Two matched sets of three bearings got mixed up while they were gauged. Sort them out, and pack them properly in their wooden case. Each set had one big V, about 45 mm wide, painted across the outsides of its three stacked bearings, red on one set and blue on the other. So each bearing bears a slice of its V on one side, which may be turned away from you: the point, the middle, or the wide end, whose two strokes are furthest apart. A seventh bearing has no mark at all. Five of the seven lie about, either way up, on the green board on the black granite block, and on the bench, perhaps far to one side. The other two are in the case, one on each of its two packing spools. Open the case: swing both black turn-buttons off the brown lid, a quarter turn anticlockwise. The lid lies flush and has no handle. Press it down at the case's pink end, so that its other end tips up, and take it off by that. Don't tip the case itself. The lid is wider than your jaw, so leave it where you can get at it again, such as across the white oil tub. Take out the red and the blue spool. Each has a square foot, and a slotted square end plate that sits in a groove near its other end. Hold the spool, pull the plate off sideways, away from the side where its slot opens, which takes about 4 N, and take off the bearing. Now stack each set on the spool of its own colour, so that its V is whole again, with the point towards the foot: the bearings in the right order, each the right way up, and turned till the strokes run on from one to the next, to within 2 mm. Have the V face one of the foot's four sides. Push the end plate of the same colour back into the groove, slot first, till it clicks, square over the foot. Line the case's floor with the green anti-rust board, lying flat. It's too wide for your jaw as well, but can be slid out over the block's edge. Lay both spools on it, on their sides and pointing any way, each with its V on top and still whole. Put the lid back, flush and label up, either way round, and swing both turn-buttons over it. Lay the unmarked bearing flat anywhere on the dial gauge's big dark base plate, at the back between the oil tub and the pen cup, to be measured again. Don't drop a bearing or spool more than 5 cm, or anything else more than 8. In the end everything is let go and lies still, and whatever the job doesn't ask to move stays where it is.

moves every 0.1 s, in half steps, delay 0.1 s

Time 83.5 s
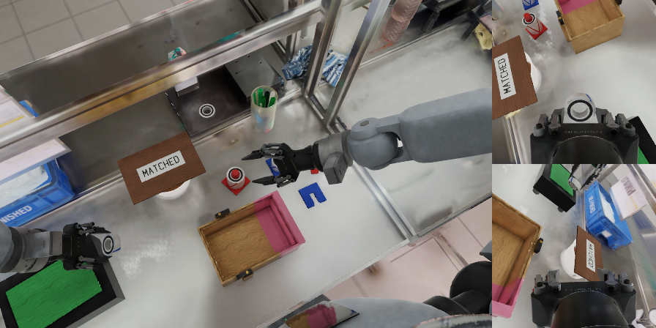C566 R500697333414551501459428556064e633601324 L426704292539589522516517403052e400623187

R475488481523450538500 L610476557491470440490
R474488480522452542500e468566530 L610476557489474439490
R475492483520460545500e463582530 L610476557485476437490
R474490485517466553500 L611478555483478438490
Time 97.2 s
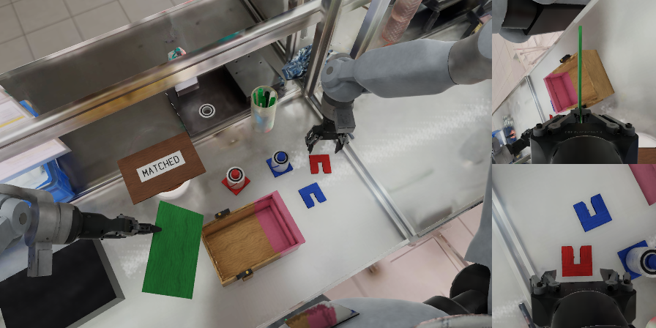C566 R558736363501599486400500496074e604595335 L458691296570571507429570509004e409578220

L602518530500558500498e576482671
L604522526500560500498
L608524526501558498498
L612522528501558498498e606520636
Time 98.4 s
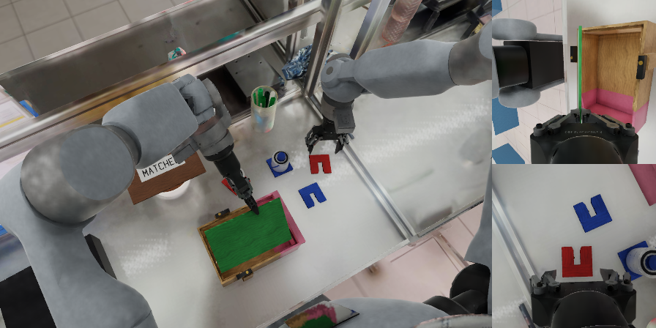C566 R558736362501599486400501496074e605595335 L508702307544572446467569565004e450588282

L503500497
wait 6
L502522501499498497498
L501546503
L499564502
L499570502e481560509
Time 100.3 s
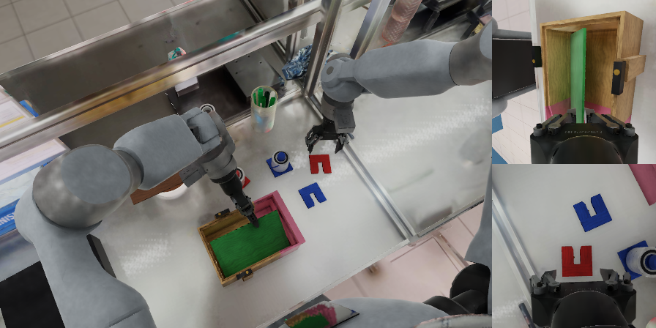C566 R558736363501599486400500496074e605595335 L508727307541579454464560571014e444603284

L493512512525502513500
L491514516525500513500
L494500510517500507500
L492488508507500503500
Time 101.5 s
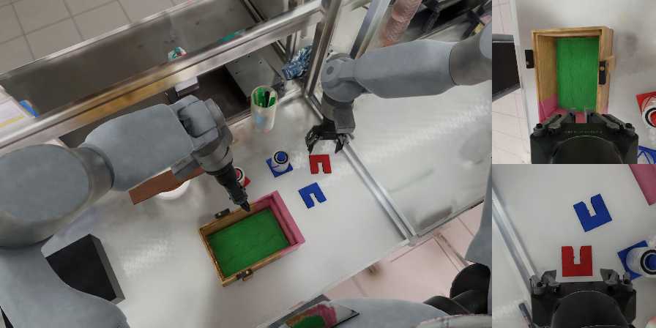C566 R558736363501599486400500496074e605595335 L502715314534590471459541581015e439588276

hold
hold
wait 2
L493510521514490502514
L488520543528478501514
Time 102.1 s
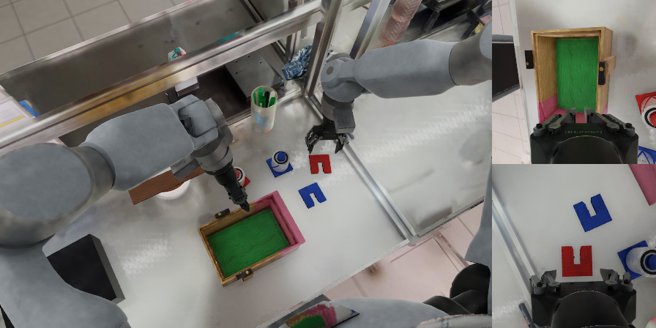C566 R558736363501599486400500496074e605595335 L502716316533591474458539582017e438587275

L486520555538468497531
L486522564546464493524
L488528560546464489535e439530455
L491530557544464484523e448546465
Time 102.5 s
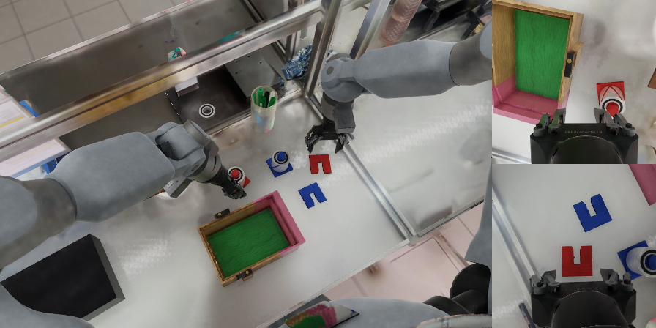C566 R558736363501599486400500496074e605595335 L497720331537592512438515577051e426591266

L485540552542464483516
L483550545541466480506
L493548527531474483500
L494544515523480486500
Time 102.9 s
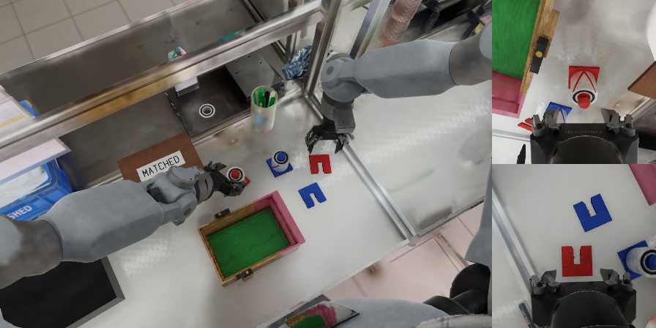C566 R558736363501599486400500496074e605595335 L494727344540577550422501562071e417604261

L499522508512490492500
L496512498
L496498505
L498498504
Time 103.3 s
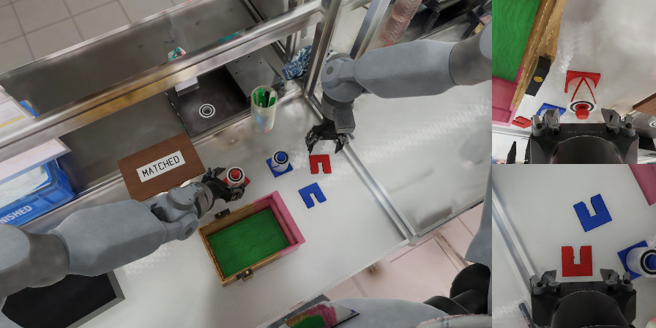C566 R558736363501599486400500496074e605595335 L494732345540571558418500557072e415612260

L498498504
L498498504
L498498504
L497498503
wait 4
R500518496 L501526503
R499536491 L503552503
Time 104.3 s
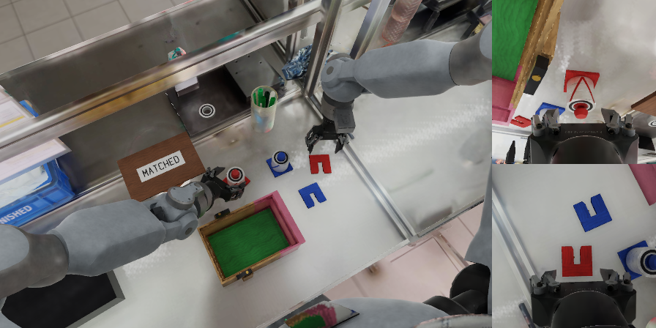C566 R558736363501599486400500496074e605596336 L494732345540571558418500557072e415613260

R501546487 L504562502500508500500
R499544491 L498556504500512500500e529516534
R500534496 L494546508499516502500e532502537
R500526496e503522503 L496538505499522502500
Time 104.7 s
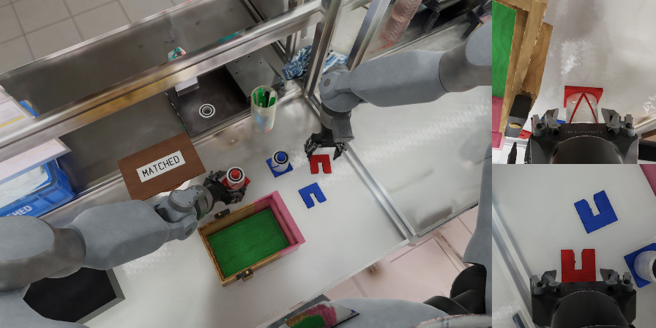C566 R558744360501599486400501496074e604600337 L495742346545570555422501562072e418618265

R498514499502500501471e506514500 L492520510501512503474
R498506499499500502471 L492512503501502503474
R498500499499500502480 L503504499500502500481e513492514
R498500499500500500485 L502506496500502500485e512492512
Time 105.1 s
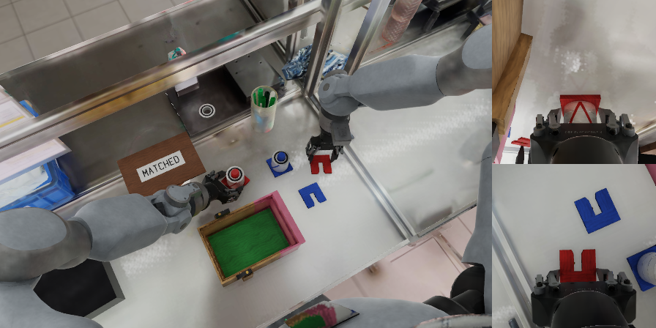C566 R558747360501599486400500496061e604603337 L494745347548570552426500568061e421618268

R499500502500500500485 L500506496499502502485
R500500500500500500485 L500504496499500502485
R496470500500504500490 L500506496
R489438500500506500490 L500506496
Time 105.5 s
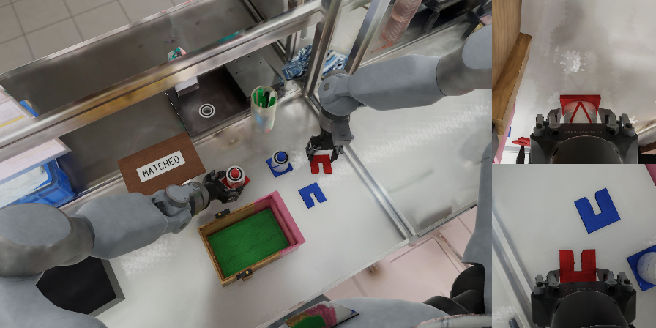C566 R558746360501599486400500496061e604602337 L495745347548570552427500568061e422617269

R453412504504524502490 L500506496
R424404500504540502490 L500504496e513490514
R397418498502542501490e481476499 L500504496e517486516
R383434499502542501490e467496506 L500504496
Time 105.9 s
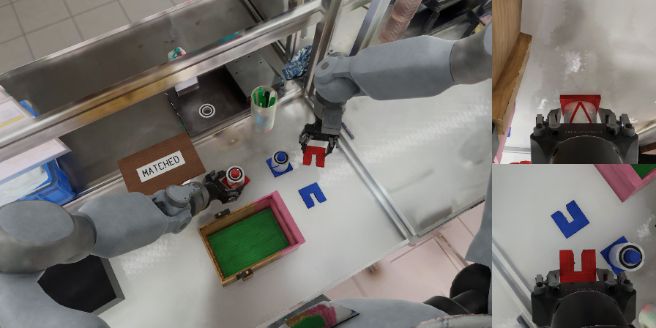C566 R548730360498599487402501519061e604594335 L495745347548570552427500568062e423616270

R372460496501542503490 L500504496
R368478499502542501490 L500504496
R374510495500542500490 L500504496
R379530494499542502490e431560521 L500504496e512492512
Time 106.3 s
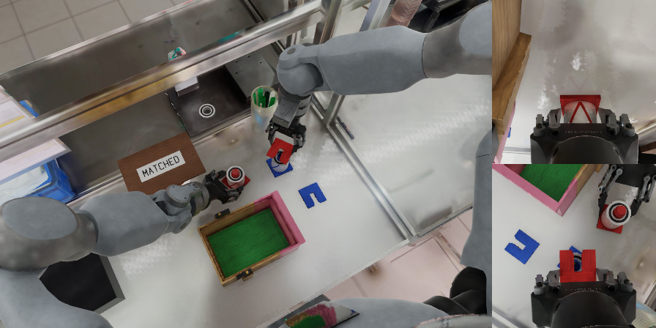C566 R523722360494599489413500550061e593595337 L495745347548571552427500568062e425615271

R412544493497534501490e450566516 L500504496e514492513
R437546489497526503490 L500504496
R468528498500514500490 L500504496
R488508497 L500504496
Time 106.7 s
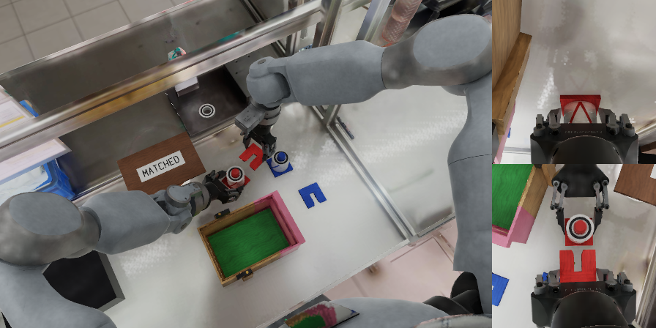C566 R507730358491599490426500568061e583605340 L495745347548570552427500568062e426614272

R496498500 L500504496
L499504497
L499504497
L499504497
L500504496
L500504496
L499504497
L499504497
L499504497
L500504496
L500504496
R489506495 L499504497
R479512489500498500490 L499504497
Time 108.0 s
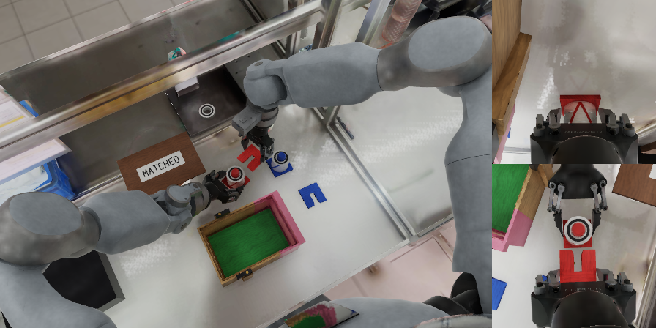C566 R506731358491599490427500568061e582606340 L495745347548570552427500568062e426614272

R477512482 L499504497
R481506479 L500504496
R481502477 L500504496
R479502472 L499504497
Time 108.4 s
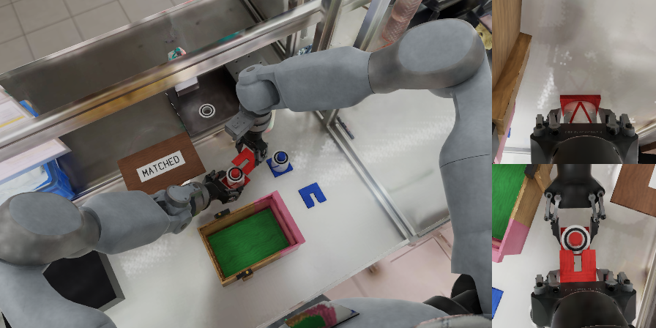C566 R501732355491599490427500568061e579607340 L495745347548570552427500568062e426614273

R479504472e495516502 L499506497
R479504474e497518503 L499510497
R479502474 L500510496
R478500475 L500508496e510498508
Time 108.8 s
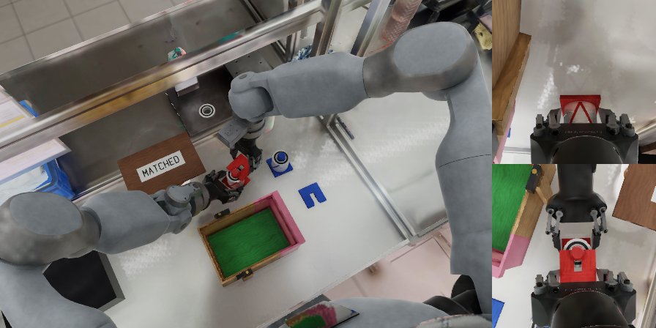C566 R498732351491599490427500568061e577608340 L495745347548570552427500568062e426614273

R478500475 L500508496e511498509
R478502475 L500508496
R476502475 L500508496
R479500478 L500508496
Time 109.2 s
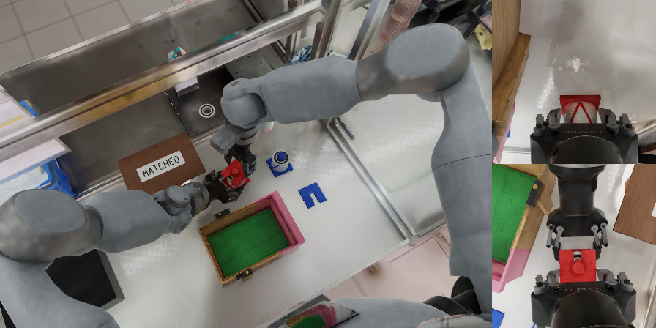C566 R494732347492599490427500568061e575609340 L495746347548570553427500568062e427613274

R484500480 L500508496
R484500482e502512501 L500508496
R491500490496496505490e508512501 L500506496
R499500497496496505490 L500502496
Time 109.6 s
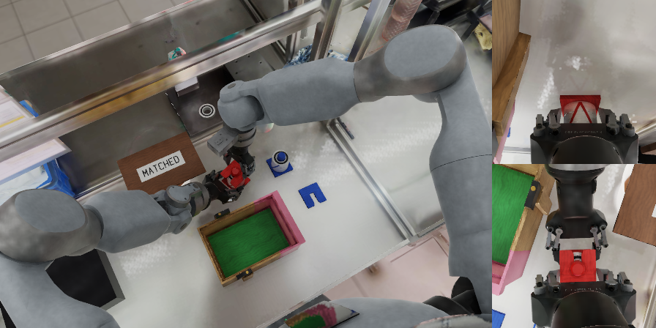C566 R494732347493599491427500568061e574609340 L495746347548570553427500568062e427613274

L500502496
R497500497 L500502496
R497500497 L500504496
R497500497 L500504496
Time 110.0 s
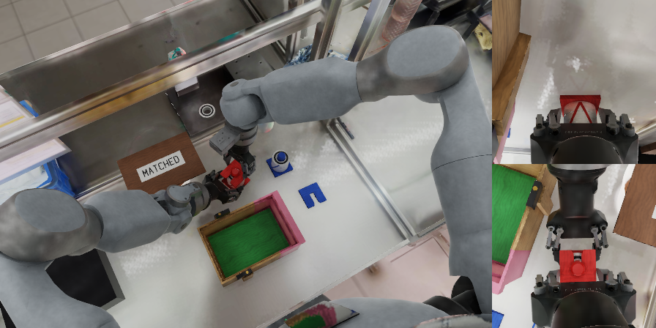C566 R494732347491599490426500568061e575610340 L495746347548570552427499568062e427613274

R497500497 L500502496
R497500497 L500502496
R497500497 L500502496
L499502497
L499504497
L499502497
L499502497
L499502497
L499502497
R499500497500500500514 L499502497
R499500497500500500514 L499502497
R500500500500500500511 L499502497
R506502502 L499502497
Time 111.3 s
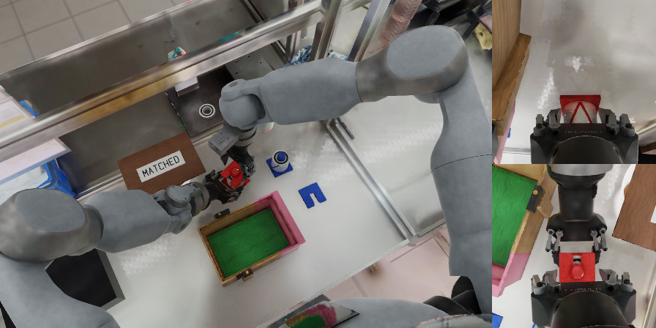C566 R492732346490599489426500567072e575610340 L495746347548571552427499568062e427613274

R507502503 L501502498
R507502503 L501502498
R521470517
R534438532
R572454526504474500500
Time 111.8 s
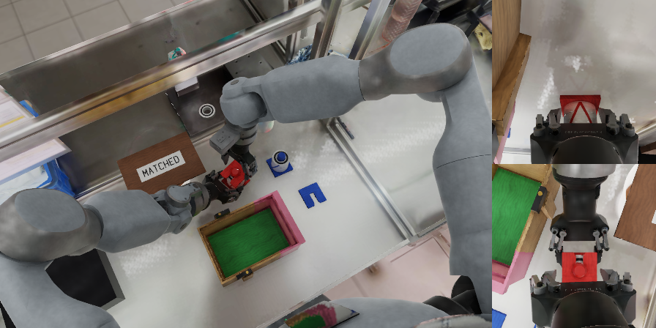C566 R494728346491599489425501567074e577608340 L495746347548571552427499568062e427613274

R604488500505446498500
R627520476502436494500e578490496 L502486496498492499490
R625528472502432494500e580502495 L504468495498484499490
R622534467500432496500 L509436499501484498490
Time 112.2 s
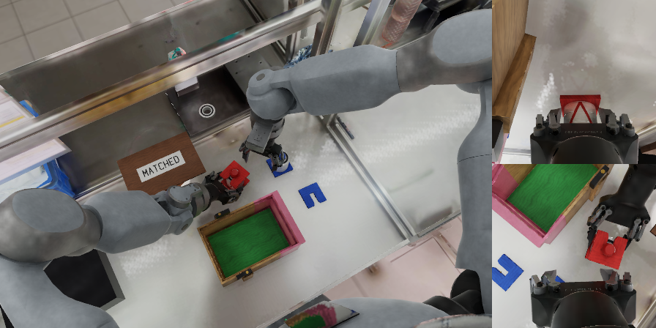C566 R513726346495599489405499532074e590602339 L494745346545572553424500565062e427611273

R621534464499432497500 L516408509504490495490
R622530469499434497500 L519408512496482483490
R620530468497434497500 L516426504484470471490
R596526473496448498500e567516485 L518440499479466467490
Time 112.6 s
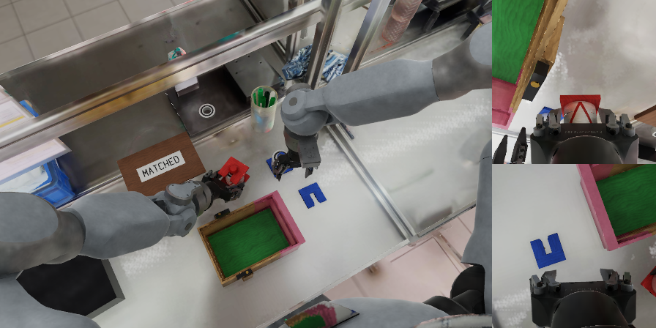C566 R536732340502599488402500480074e604602337 L494733344542573554416509553062e423604268

R576520480496462498500e558518485 L521444502480466465490
R538512488498482499500 L522448499478466465490
R515504495 L519450497477464467490
R506502500 L521450496476464468490
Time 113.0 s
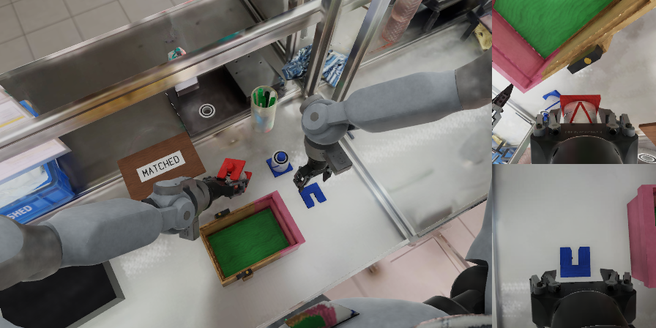C566 R548735336506599487410500457074e612604335 L497726340546573550411538525062e416603260

R506502502 L522452494476466468490
R507502505 L522456494476466468490
R507502505 L518460493476464470490
R507502505 L521464487473464471490
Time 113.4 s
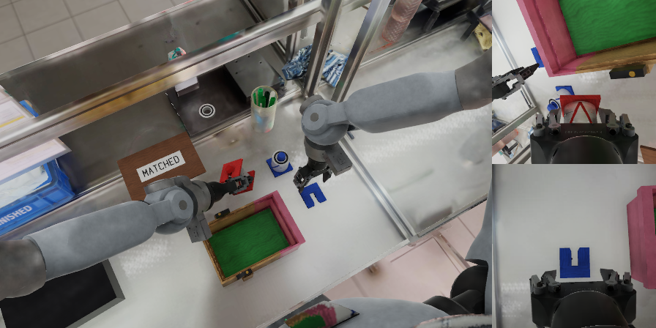C566 R548735336506599487410500457074e612604335 L500720335550573547420560491062e411604254

R507502505e493488501 L521466487473464471490
R507502505e491486501 L521468487473464471490
R505500504 L519470486472464473490
L520472484472464473490
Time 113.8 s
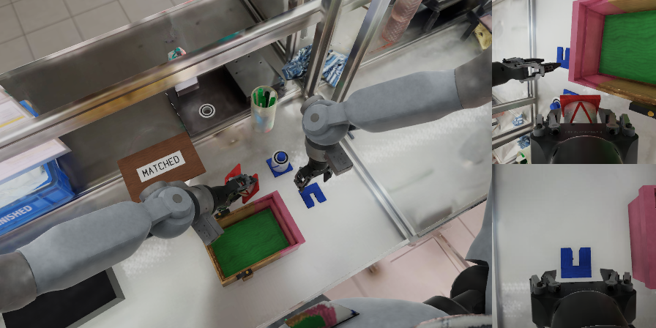C566 R549735336506599487409500457074e612603335 L505716329553573543441568457062e408607249

L520472484472464473490
L519476482470464474490
L519478482469464476490
L519480482469464476490
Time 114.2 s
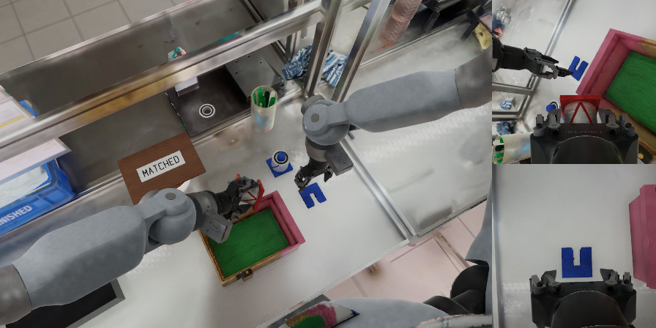C566 R549736336506599487409500458074e611602335 L509713323557572539470563428062e405610244

Re489488500 L519482480469464476490
Re488488502 L518486477468464478490
L518488477468464478490e496502494
L520490478466464477490e499500497
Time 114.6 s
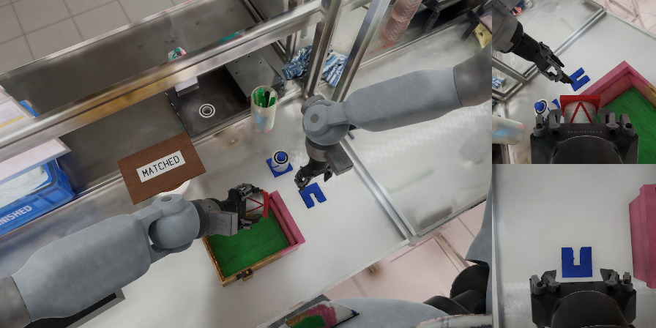C566 R549736337506599488409500458074e610601335 L513711317559572536502544410062e404614241

L516494477465466479490
L518498477465466479490
L517500479467466482490
L514502482472472484490e502496505
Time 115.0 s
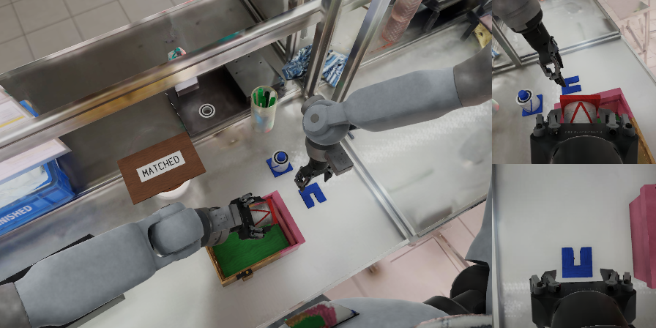C566 R549736336506599488409500458074e610601335 L517712311562571533532515406062e403616240

Re489490500 L512502488478476486490e504484510
Re489490500 L502502496489488495490
hold
L500492506
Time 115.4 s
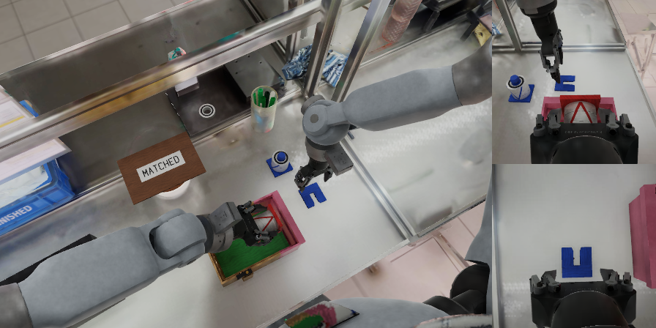C566 R549736336506599488409500458074e609599335 L519713308563571532545499411061e404617241

L500492504
L500494504
L500494504
L500494506
L500494506
L500494506
L498494506
L498494506
L500494506
L500494506
L498520506
L494548504
L494572500
L495580502e522508546
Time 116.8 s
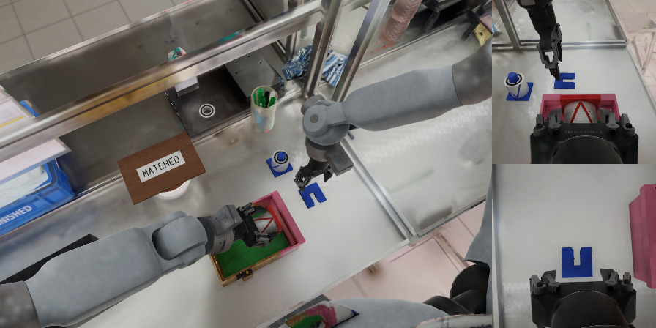C566 R549736336506599488409500458074e609599335 L519719308564570532545500410061e405619243

L496578505e529502555
L491578505
L492558508
L494540504e520496535
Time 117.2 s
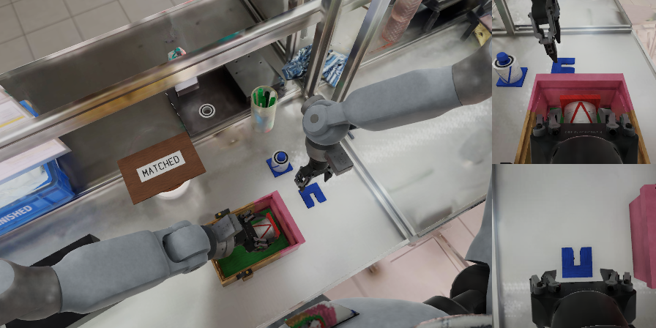C566 R549736336506599488409500458074e609599335 L519735308564570532545500411061e409622251

L496514509e516482529
L495504507
L493502506
L493502506
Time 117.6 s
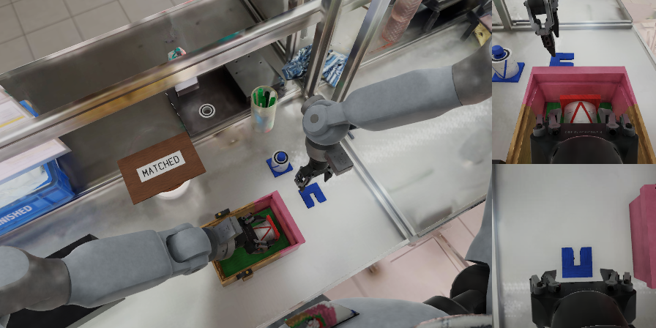C566 R549736336506599488409500458074e609599335 L520738308564570532544500410062e411621255

L494502504
L494502504
L493502506
L493502506
L494502504
L494502504
L493502506
L493502506
L494502504
L497502503499500502514
L497502501499500502511
L497502501501500503508e509484515
L497502501e509484515
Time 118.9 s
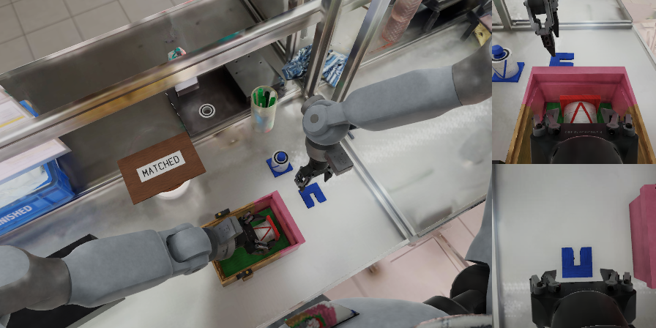C566 R549736336506599488409500458074e609599335 L520738308564570532545500411071e411621255

L487476495
L476450490
L470422489
L471406486e474426443
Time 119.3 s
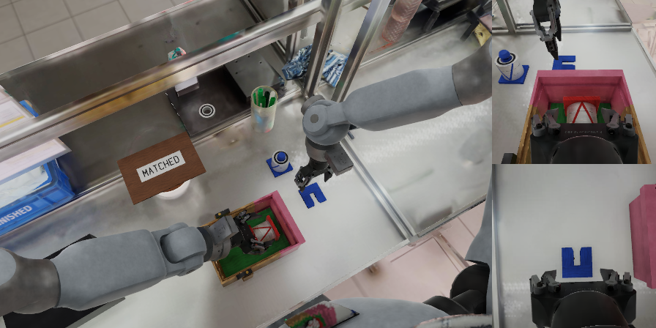C566 R549736336506599488409500458074e609599335 L516731307563570532545500411071e410614253

L486422538e498444484
L503446586
L506478624
L505502637502500501500
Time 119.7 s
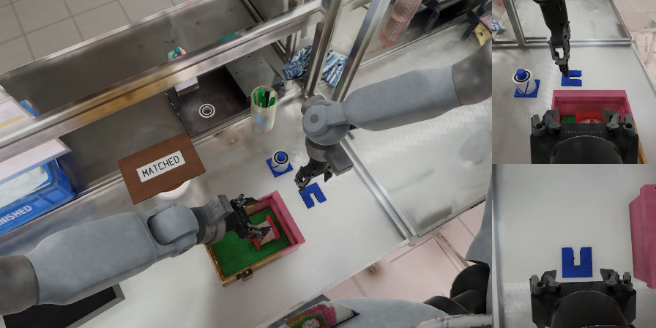C566 R549736336506599488409500458074e609599335 L516717316564570531544499410071e411606252

L504528634
L502540635501500503500
L501558622
L500570613
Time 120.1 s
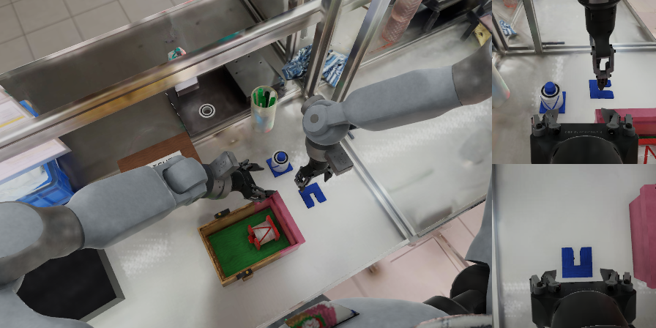C566 R549736336506599488409500458074e609599335 L519723340565570529542499409071e421611267

L495570578
L494556556
L491530531
L494508515e511500509
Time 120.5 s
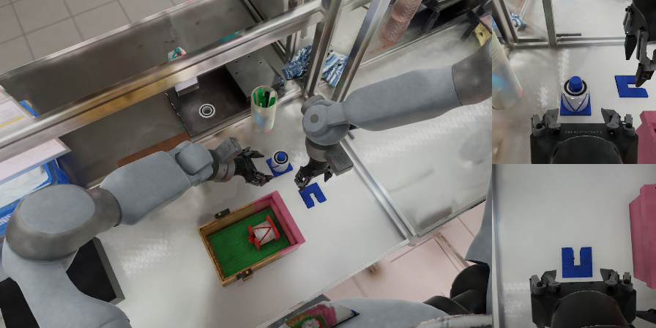C566 R549736336506599488409500458074e609599335 L519736354564570530543499410071e430621276

L495498507e507492505
L497500503
L497500503
L497500503
